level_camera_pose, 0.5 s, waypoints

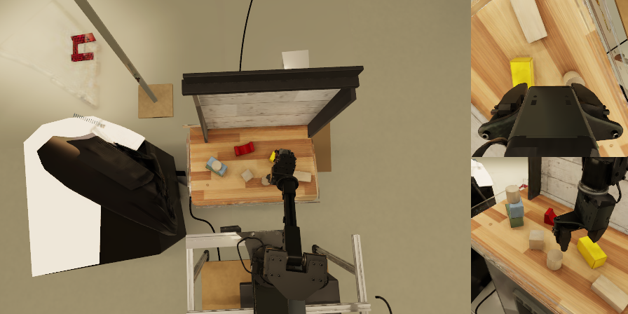R 120 841 99, -1 100 -1, -47 -1 -88, 51. Camera 910, 0 99 16, 100 0 0
R530710275499600499453499412051

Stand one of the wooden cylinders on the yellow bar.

R524714267500600500455500411052
